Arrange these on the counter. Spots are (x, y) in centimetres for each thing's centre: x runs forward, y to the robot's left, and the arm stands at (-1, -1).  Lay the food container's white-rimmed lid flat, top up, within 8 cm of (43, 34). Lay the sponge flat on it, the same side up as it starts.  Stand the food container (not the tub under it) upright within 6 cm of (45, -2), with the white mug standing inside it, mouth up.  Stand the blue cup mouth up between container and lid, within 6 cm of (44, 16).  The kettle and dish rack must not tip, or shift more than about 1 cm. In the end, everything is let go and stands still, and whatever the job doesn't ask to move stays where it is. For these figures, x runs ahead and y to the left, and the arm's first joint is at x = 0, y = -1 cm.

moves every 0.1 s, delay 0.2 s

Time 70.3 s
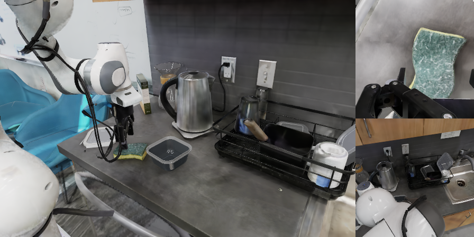C527 R446620431499600500505500600088e425481340

R506517497
R506515497
R506513498
R506513498
R506512498
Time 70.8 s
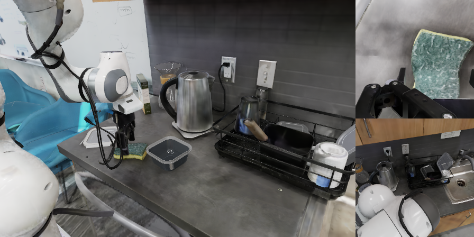C527 R446626431499600500506500600088e428483345

R506510497
R506507497
R505504497
R505503498
R505502498
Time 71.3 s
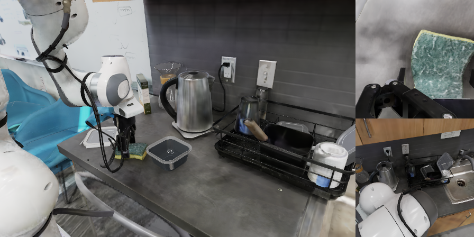C527 R446629431499600500506500600088e429484347

R504502498
R503502498
R501501499
hold
hold
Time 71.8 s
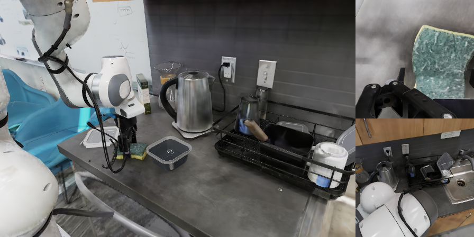C527 R448629430500600500505500600088e430484348

hold
R499500500500500500460
R499499499500500500460
R499499499500500500460
R500499499500500500460
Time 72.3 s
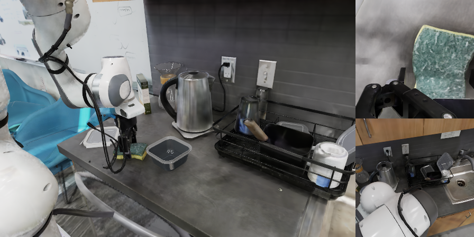C527 R448630430500600500505500600079e430484348

R500499499500500500460
R500499499500500500460
R497477501500499500460
R495454504
R484452513500496500490
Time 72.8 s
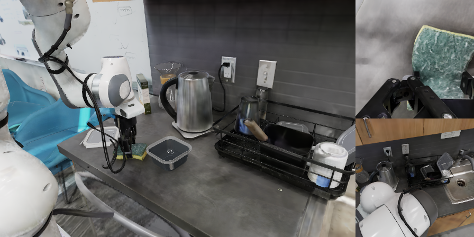C527 R447630431500600500505500600055e429484347

R473455522501494501490
R464466528501492501490
R468480521500494503490
R467488523499494503490
R466492527498494503490
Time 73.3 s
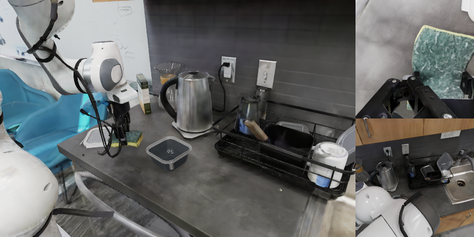C527 R443619436502600501500499600055e425482343

R461494533498493503490
R467497529498495503490
R467499531498494503490
R468500533498493502490
R465500536497492501490
